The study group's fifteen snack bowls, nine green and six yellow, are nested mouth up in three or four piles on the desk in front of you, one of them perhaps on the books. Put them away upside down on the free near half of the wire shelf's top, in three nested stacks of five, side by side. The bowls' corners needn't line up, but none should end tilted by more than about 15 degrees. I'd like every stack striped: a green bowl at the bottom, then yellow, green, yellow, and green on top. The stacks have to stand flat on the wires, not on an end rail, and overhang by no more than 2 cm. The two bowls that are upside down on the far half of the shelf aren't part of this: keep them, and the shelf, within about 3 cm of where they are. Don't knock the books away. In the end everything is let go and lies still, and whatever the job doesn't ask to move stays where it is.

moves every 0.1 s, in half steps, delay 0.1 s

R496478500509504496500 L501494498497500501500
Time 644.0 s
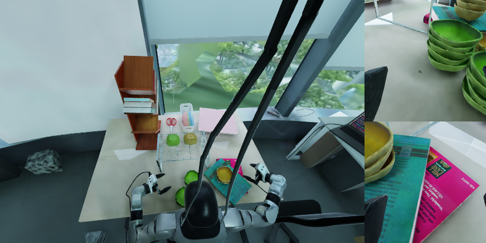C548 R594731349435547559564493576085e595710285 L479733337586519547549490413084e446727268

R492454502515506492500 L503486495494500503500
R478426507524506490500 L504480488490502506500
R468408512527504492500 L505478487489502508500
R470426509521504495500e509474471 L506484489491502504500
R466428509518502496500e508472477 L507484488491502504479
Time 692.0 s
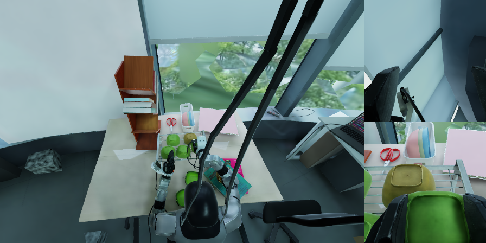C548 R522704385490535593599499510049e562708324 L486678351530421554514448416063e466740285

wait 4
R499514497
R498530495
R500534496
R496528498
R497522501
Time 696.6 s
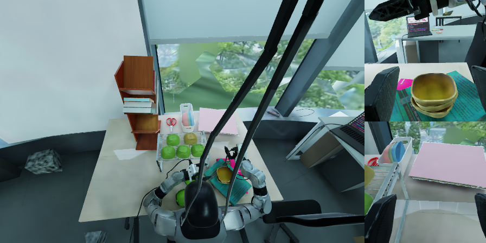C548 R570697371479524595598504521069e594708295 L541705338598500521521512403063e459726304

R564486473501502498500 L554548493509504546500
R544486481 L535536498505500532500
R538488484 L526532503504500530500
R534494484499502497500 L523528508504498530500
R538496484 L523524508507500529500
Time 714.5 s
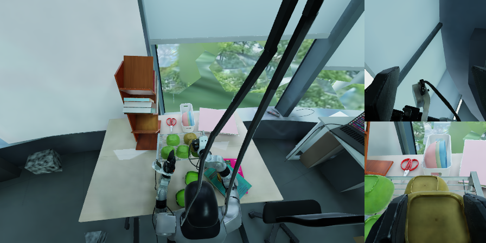C548 R519699383479529593598506520049e561710324 L488678351533421552518451415063e471741286

R522516510495516493490 L493492492506502494500
R524516511493518492490 L495490493505502496500
R524516511493518492490 L495490493503502495500
R522514510495516493490 L495492493
R520508509497512496490 L497492494
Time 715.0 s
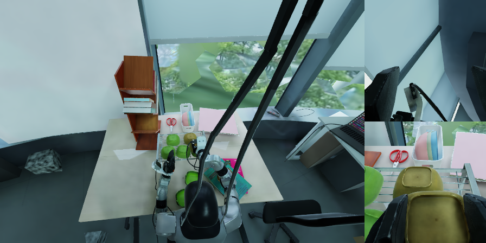C548 R519703384486535593599500515049e559709325 L487678351532420551516451414063e471741286

R520502509500512500490 L497496496
R522498510500510500490
R523498508500510500490
R523496508500510500490
R523496508501512503490
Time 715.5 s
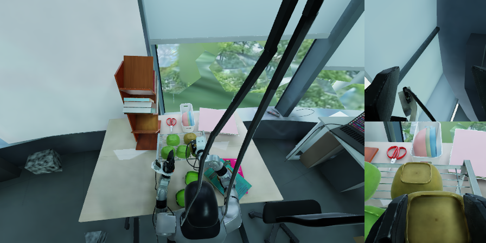C548 R520704384487535593599498515049e559709325 L486677351531420551515452414063e471741286

R519496508501510503490
R512498504501506503490
R507500504
R505500503
hold
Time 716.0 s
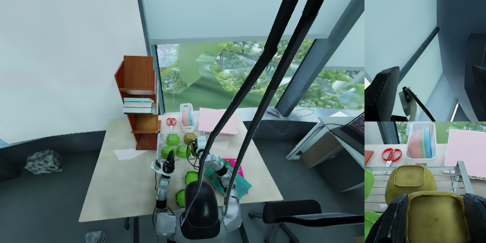C548 R521703385490535593599499511049e559710324 L486677351531419551515452414063e471741286

hold
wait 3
R501516498
R501530498
R497534496
R492528498
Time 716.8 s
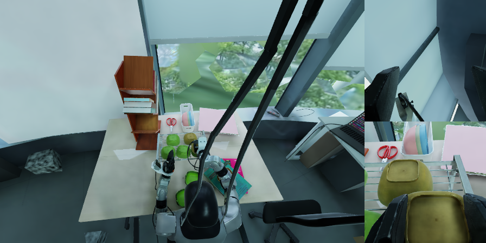C548 R523708385492536593600500509049e560712323 L486677351531420551515452414063e471741286

R492522498
R492520498
R492516498
R492512498
R492506498500496500522
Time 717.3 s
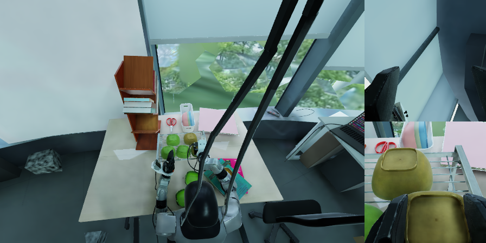C548 R523712385492535593600500509049e561715322 L486677351531420551515452414063e471741286

R493502496500496500522
R493500496500498500519
R493500496
R493502496
R495502497
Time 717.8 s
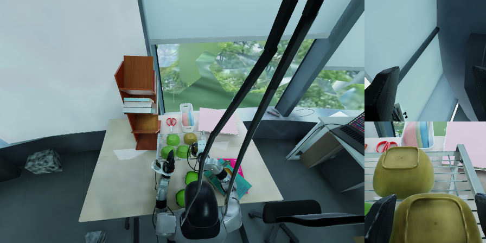C548 R523712385491535593600500510069e561715322 L486677351531420551515452414063e471741286

R495500497
R496480498
R498460499
R505452503503494504500
R514460508503492506500
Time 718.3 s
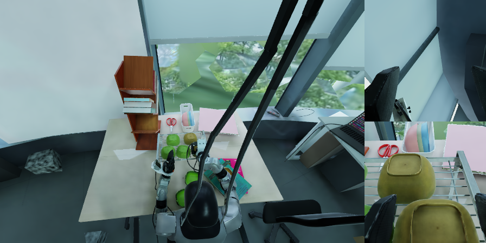C548 R522707385491534594599499510069e562713322 L486677351531420551515452414063e471741286

R528466511507484513500
R534464509510476519500
R552468505512474520494
R559474500512472520494
R567478490510472519500
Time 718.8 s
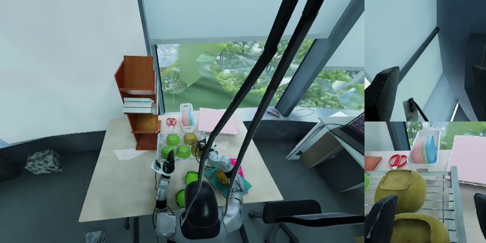C548 R532703386473528592596509526064e572711319 L486677351531420551515452414063e471741286

R573482483509472516500
R550482484508480511500
R548488478506484510500
R551496468502482508500
R561500467502486505500
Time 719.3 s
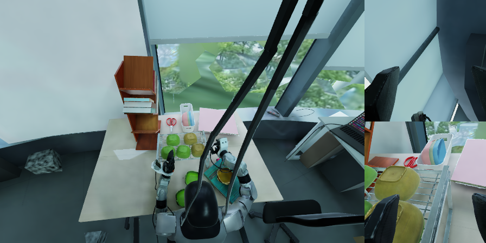C548 R545704381457524587590516541064e584711308 L486677351531420551515452414063e471741286

R555496461502484505500
R554502454500482504500
R561506451497482501500
R555506448497484501500
R554508445493486501500
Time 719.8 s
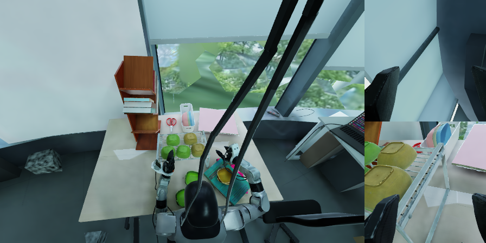C548 R556708371445527579583519552064e593709296 L486677351531420551515452414063e471741286

R555512441493486501500
R538500459497490501500
R536504458495490497500
R537510452490488497500
R547522441485486494500
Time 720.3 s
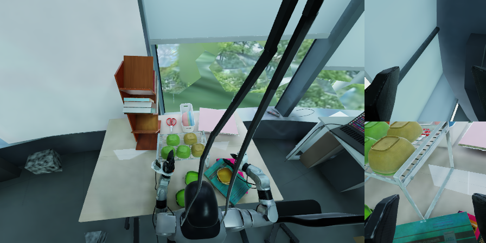C548 R564713359437534570578523558064e596707286 L486677351531420551515452414063e471741286

R534510462490492497500
R528506465491492495500
R525510466488492496500
R526516464485492494500
R522510471488492496500
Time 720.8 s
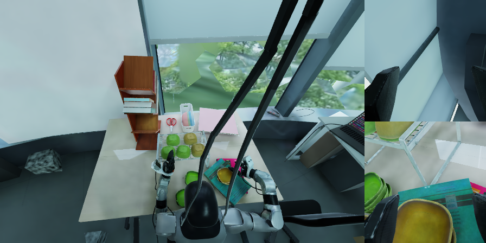C548 R570718350433543561573527562064e597704280 L486677351531420551515452414063e471741286

R520508476490494497500
R517504486495498497500
R513504489493498496500
R512504491490496497500
R513508489488496496500
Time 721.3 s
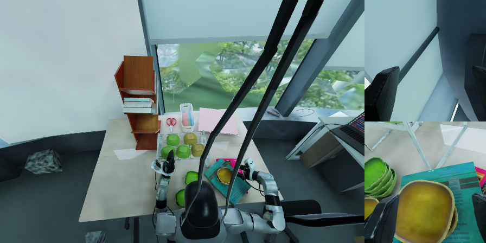C548 R572719346431547554571530564064e598701279 L486677351531420551515452414063e471741286

R514512487486496497500
R512512486486496497500
R511510488488496498500
R508506493492498498500
R508502498
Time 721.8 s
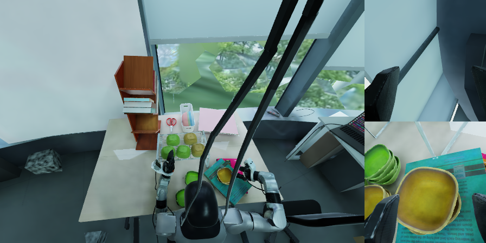C548 R572722343429553547568534565064e598699280 L486677351531420551515452414063e471741286

R507500499
R507498499
R506498501
R506498501
R504498502
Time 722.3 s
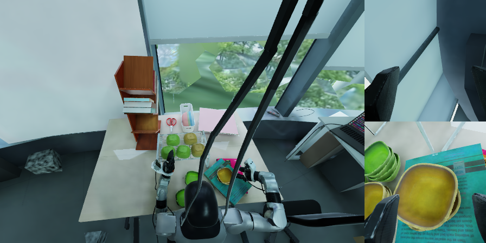C548 R573722343430554546568534564064e598698280 L486677351531420551515452414063e471741286

hold
hold
hold
R496520512500506500466
R490540522499514502466
R487554529498518504479
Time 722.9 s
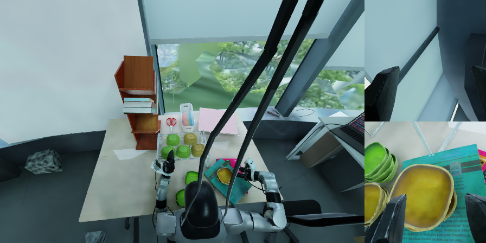C548 R574725345433554550572533561034e598700280 L486677351531420551515452414063e471741286

R483556527497516505500
R483550523498516504500
R483546518498516504500
R483534511499510502500
R484524509499506502500
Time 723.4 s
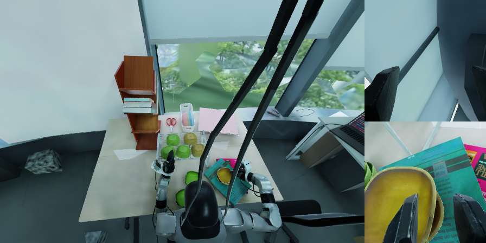C548 R572734350438553558578535552030e597706281 L486677351531420551515452414063e471741286

R488512505499502502471
R489504503499500502471
R490500501499498502484
R491500500
R491500500
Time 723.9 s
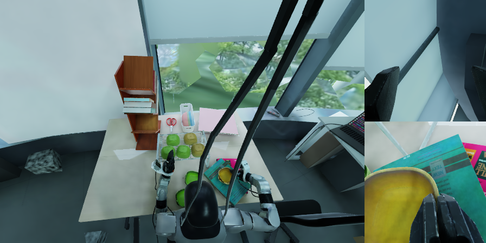C548 R571737351439554559579535550004e596708282 L486677351531420551515452414063e471741286

R494500499
R494470499
R496438500
R492426502506496510498 L502500501501500498506
R485432503510492519498 L503500499499500497506
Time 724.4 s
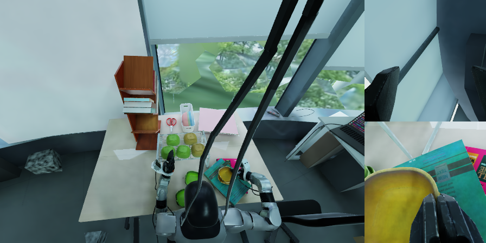C548 R570730351438554558579536551004e597706283 L486677350531419550515452414065e471741286

R472436505514486533498 L505500498
R466434509517484536498 L506498497499502497500
R453432511518482542498 L509496496
R447438510516482543498 L510496494500502496500
R460458506509488530498 L507496495
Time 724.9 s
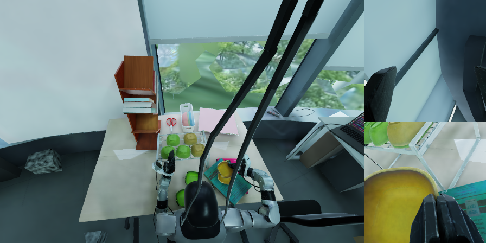C548 R562715353421528555561547564004e596706286 L488677350530419550513451414068e472742286

R459460505508488527498 L509496496
R451452507510488528498 L510496494
R452454508508488527498 L510496494
R451456507508488527498 L512496495499500497500
R446454507507486529498 L512496495
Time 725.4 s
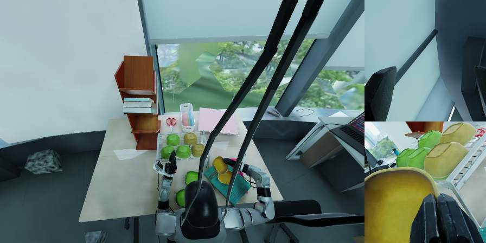C548 R553705355413508549545552572004e594710292 L489676349529419550512451414068e474742286

R446454507508486527498 L512496495
R444452506508486527498 L513496493
R442450507507486529498 L513494493499500497500
R443450508507486529498 L513494493
R443448508507486529498 L513494493
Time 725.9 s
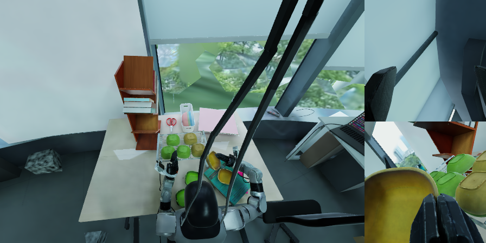C548 R540694357409485540526554580004e589714299 L491675348527418551511450414068e476742285

R441448509509486530498 L514494494499502497500
R446452507507488529498 L514494496
R444450506507488529498 L514492494
R442444507508486532498 L514492494
R447450506508486527498e445516543 L513490493
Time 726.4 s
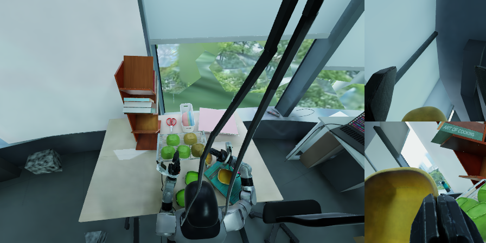C548 R530684358411466531509553584004e582718307 L494674347527419551511450414068e478743285

R449450507507488529498e440514540 L514490496501500498500
R448448508509488530498 L516488495
R459456505507490524498 L514490496501502498500
R457460504509490525498 L514488496501502498500
R457462500509488525498 L511488497
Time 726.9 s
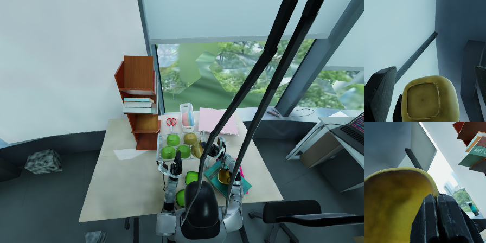C548 R520672360421443521488548587004e568720316 L496672346527418551510449414068e480742286

R457460500509488525498 L511488497
R464468499508490523498 L510488499499502497500
R468472496509490521498 L510488499
R469474495510490519498 L509488500
R473478495508492515498 L507490499
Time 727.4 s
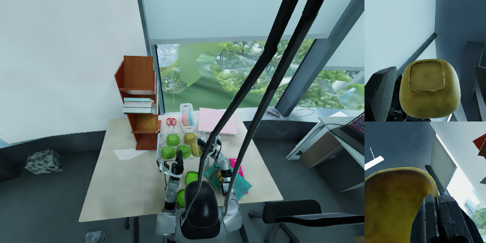C548 R515665361433427513473540588004e560720319 L497670346526418552509449415068e481742288

R476484494506492510498 L507492499
R473478490508490518498 L508488502501500498500
R470470488513486530498 L510482503500502496500
R473478488511488522498 L507486504
R480490491507494508498 L505496503
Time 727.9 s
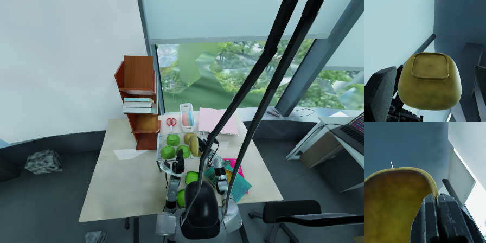C548 R513661362447416507462531587004e553719321 L498667346525418551508449414068e482742289

R483496489505496498498 L504500502
R483494489505496498498 L504500502
R483494486506496497498 L504500502
R481494485506496497498 L504500502
R486494488505496498498 L504500502
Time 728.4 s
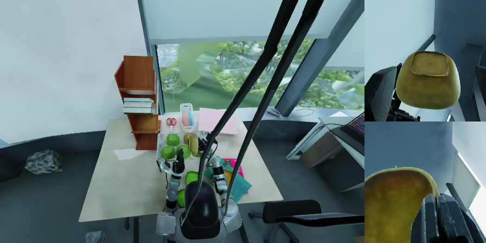C548 R512661361446416506461530587004e552718321 L498667346525418551508449414068e483741290

R491496491
R496498495
hold
hold
hold
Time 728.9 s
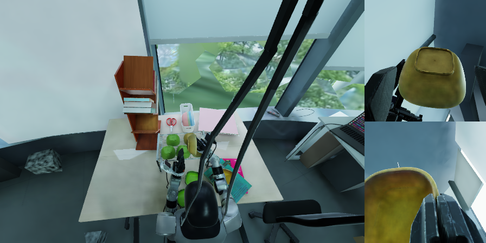C548 R511660360446416503460529587004e551718321 L499667347525418551507449415068e482740292

L509480509505500507500
L517460518509500512500
L521454525510502515500
L516460529507500513500
L514466528505500512500
L512468525506502510500
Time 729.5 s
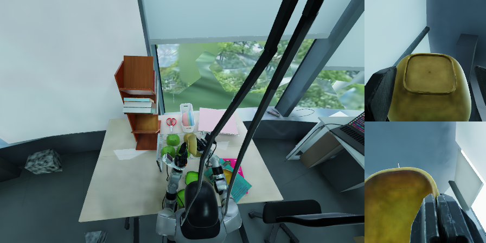C548 R511660360446416503460529587004e551718321 L503658350532416544510456411068e481736301

L509478521504502509500
L505482516503502506500
L501490510501500503460
L497494505500500500460
L497498501500500500460
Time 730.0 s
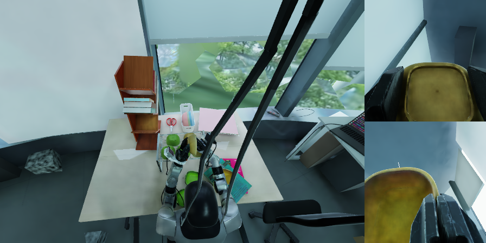C548 R511660360447415503460528587004e551718321 L506654353537417542512459410048e480732307

L498498499502500501460
L498498499502500501460
L498498499502500501460
hold
hold
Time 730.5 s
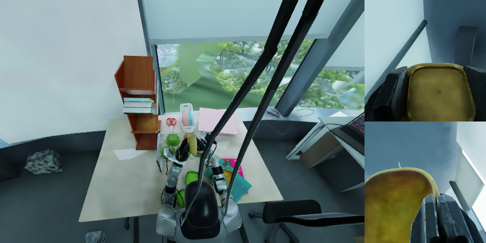C548 R511660360447415503460528587004e551718321 L506654353537417542512459409048e480732307

hold
hold
R502502501498500499528 L496498498
R504502502498500499528 L494498499
R513508498502502496519 L488500501
R520516497504504493500 L484502500497500501490
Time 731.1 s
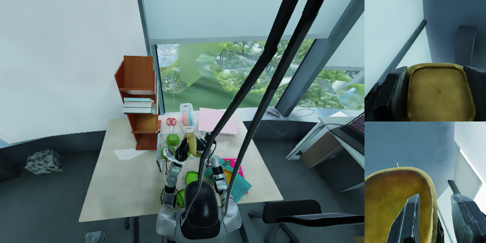C548 R511661360445417504461530587029e553718321 L504653353537417542512460409048e478732307

R523528494507510483500 L486508506490494510490
R523532492510512473500 L485512510485490519490
R523540487514514466500 L490518515479486527490
R520546484514514462500 L494524520475484530490
R525554479514516462534 L497528523473482533490
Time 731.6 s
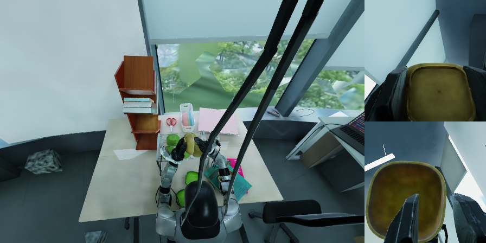C548 R516669360430429506476531592029e562720318 L502656356545428553526454415048e472730307

R527556476514516462534 L499530527475482534490
R533560472515516463521 L501532528475482534490
R537560470515514463500 L502534530476482532490
R544562469514514465500 L501538532476482532490
R548558467515514467500 L500540534476482532490
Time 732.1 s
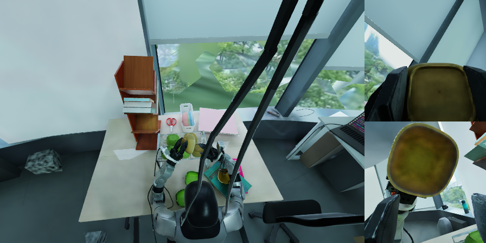C548 R522684354412453510497527596063e574722311 L502663362552452571550450429048e463726308

R538538475512512477500 L499532527481488522490
R540534476514512478500 L499532527482488520490
R546540473513512475500 L497536530481486522490
R545538476512512477500 L496532528483486523490
R546536475514512478500 L496536529483484523490
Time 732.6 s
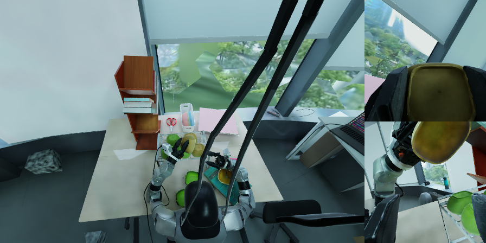C548 R530695349405472515510521597063e583722301 L503670368552472581566453441048e460721310

R553538474515512476500 L497538530482484525490
R552538476513512475500 L496534529484484521490
R553534474513512475500 L493536530483484523490
R557538470514512474500 L493540530483484523490
R555536473513512475500 L492536527484484521490e508490511
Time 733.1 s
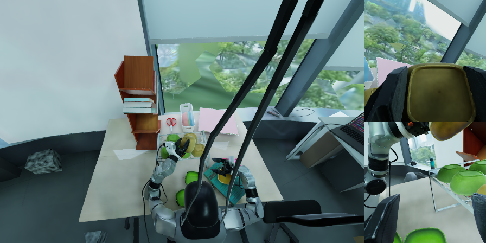C548 R540706343403489522520512597063e589721290 L503677373547490588579461453048e459717312

R555534473516512475500 L492538527483484523490e511490513
R561536471518512471500 L489540528482482525490
R554532475514512474500 L485536528486482522490
R557532474516512470500 L488542527485480524490
R563538472515514467500 L485544528483478527490
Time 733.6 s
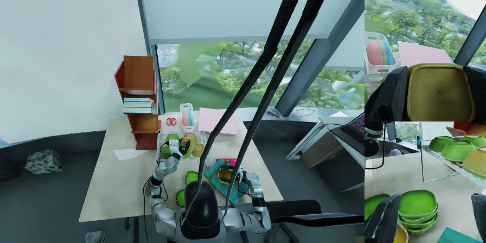C548 R550715338404504529529500596063e591719279 L503686378539508592589470465048e460714314

R554530477512512473500 L488534523486482522490
R553528478513512471500 L489538521485482524490
R553528478513514471500e508476456 L489540521485480524490
R549526481512512473500e508472459 L491534518487482520490
R543520484512512473500 L488534514487482520490
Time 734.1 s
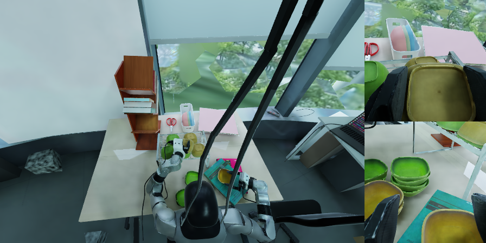C548 R560723332410522537535486593063e592717271 L502694382525524594596485478048e462711317

R538516489512512474500 L486532513487482520490
R536518488510512473500 L489530512487484520490
R527510492509508480500 L491522509491488513490
R522508493507508483500 L493518505493492508490e516506504
R516506495506508485500e504476480 L494514503495492504490e514510503
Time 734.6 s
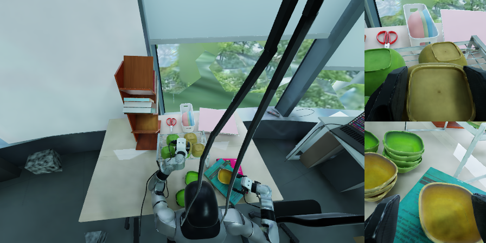C548 R565727331416532544537474589063e593715266 L501701383513534593599497487048e465710319

R514508494507508483500e505474478 L491514504495492504490
R514506494507506483500 L483514507497490505490
R512504495506506485500 L488516505497492505490
R514506494504508484500 L491516504497492505490
R512502495503506490500 L491510504496494503490
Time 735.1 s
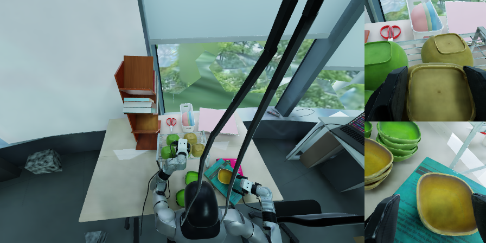C548 R566728330421538549538467586063e593712263 L501704383509537593599501490048e467711319

R511500497501504494500 L491506504
R511498497 L492502502
R511500497 L495498502
R511500497 L495498502
R508500498 L495498502
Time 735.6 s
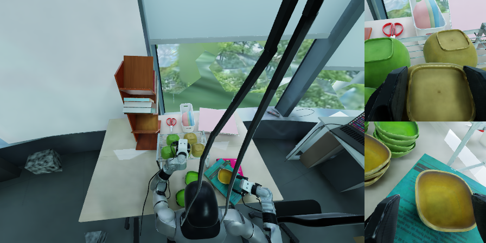C548 R567729330423539550538465586063e593712263 L501705384508538592600502491048e467711319

R505500498 L495498502
L497498501
hold
hold
hold
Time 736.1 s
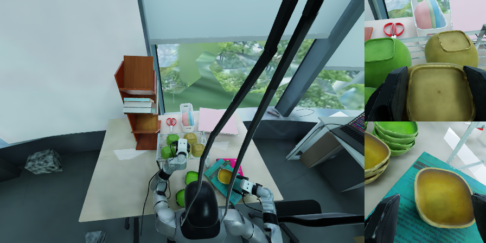C548 R567728330423540551539465585063e593712263 L500704384507538592600501492048e467711319

R477510513504494505467 L497512501
R454518525510488507467 L496524500
R446534525505486507480 L496526500
R450548512500488504500 L500518500
R462556500492494498500 L500514500
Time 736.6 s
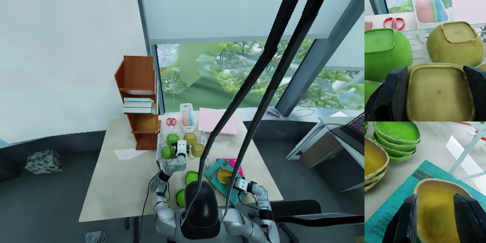C548 R560733333419535547534463587031e592716266 L499709384507539592600501492048e466714317

R470556493489496494500 L500514500
R478544495492498493500 L501510498
R480532499 L501508498
R487516502498500499470 L503502499504500502522
R490508501499498502470 L502500501502500501522
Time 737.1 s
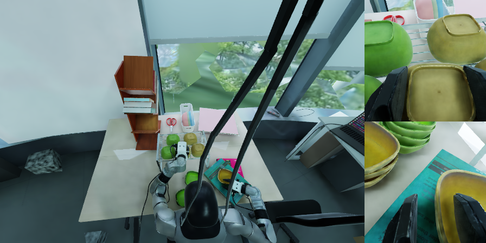C548 R556741333420540544532466589018e591718267 L499712384506539592600501493050e466716316

R495502502499498502483 L502498501502500501519
R496502500499498502495
R495502497499500502495
R495502497499500502495
R494502499
